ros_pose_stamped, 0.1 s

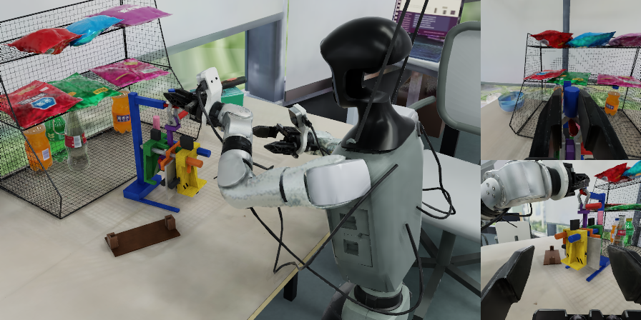R 298 -124 152, 55 80 24, 83 -56 -1, 81. L 450 6 279, 97 14 20, 14 -99 0, 14. Camera -261 819 710, 48 -73 -49, -84 -55 0
right_pose: {position: {x: 0.2983, y: -0.1238, z: 0.1521}, orientation: {x: -0.546, y: -0.284, z: -0.696, w: 0.371}}
right_gripper: {position: 0.0812}
left_pose: {position: {x: 0.4499, y: 0.0055, z: 0.2789}, orientation: {x: -0.632, y: -0.045, z: -0.772, w: 0.053}}
left_gripper: {position: 0.0138}

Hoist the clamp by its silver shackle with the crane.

right_pose: {position: {x: 0.2983, y: -0.1237, z: 0.1518}, orientation: {x: -0.546, y: -0.284, z: -0.696, w: 0.371}}
right_gripper: {position: 0.0817}
left_pose: {position: {x: 0.4491, y: 0.0021, z: 0.2749}, orientation: {x: -0.628, y: -0.044, z: -0.775, w: 0.054}}
left_gripper: {position: 0.0000}
